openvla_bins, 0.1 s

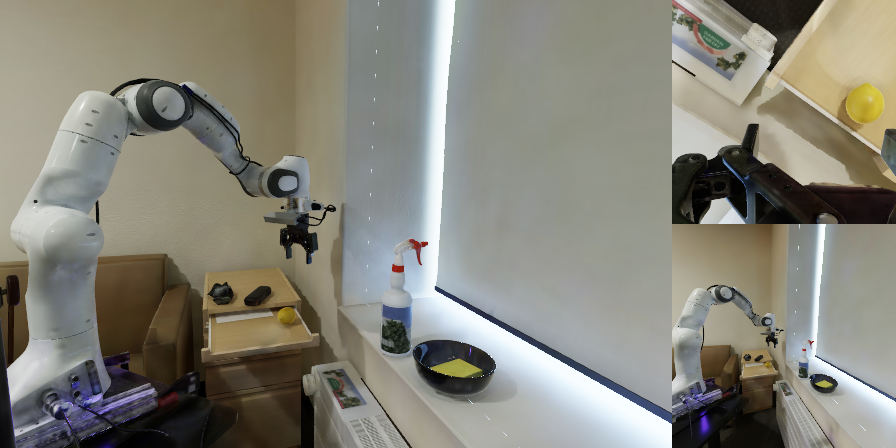R -126 125 1221, 0 98 19, -80 -11 59, 87. Camera 479, 1 -99 -13

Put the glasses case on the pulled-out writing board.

122 130 135 128 126 127 255
